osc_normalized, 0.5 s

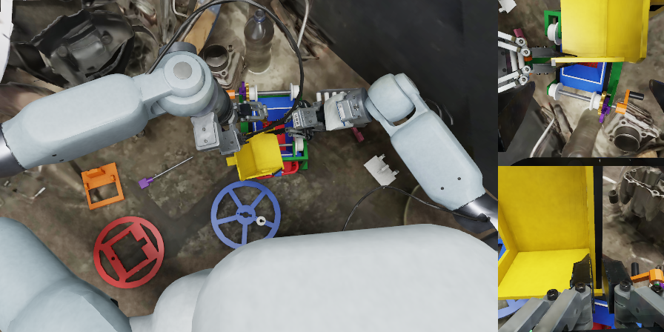R 393 -22 269, 2 84 -54, 95 15 27, 9. L 380 31 348, 5 -32 -94, -6 94 -33, 96. Camera 104 48 1194, 22 -2 -98, -9 -100 0

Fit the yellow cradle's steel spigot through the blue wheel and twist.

[0.008, 0.015, 0.003, 0.000, 0.000, 0.000, 1.00, 0.000, 0.000, 0.000, 0.000, 0.000, 0.000, -0.89]
